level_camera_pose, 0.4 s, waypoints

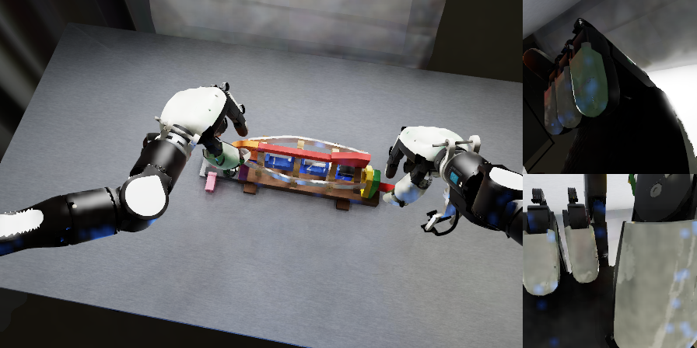R 233 690 283, -67 75 -3, -20 -22 -95, 36, tips 39 104 69, 42 45 78, 24 77 -1, 40 74 -13, 55 71 -26. L -30 615 331, 78 62 8, -2 -10 99, 23, tips 20 -96 82, 22 -51 87, 15 -74 14, 32 -73 3, 49 -72 -7. Camera 750, 0 92 40, 100 0 0
R558673321433575497480478405036t500500500i500500500m500500500r500500500l500500500 L492654333578562508498490599023t500500500i500500500m500500500r500500500l500500500

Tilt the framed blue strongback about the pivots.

R557675321433575497480478405033t500501500i500499500 L494656333578562507498491600029
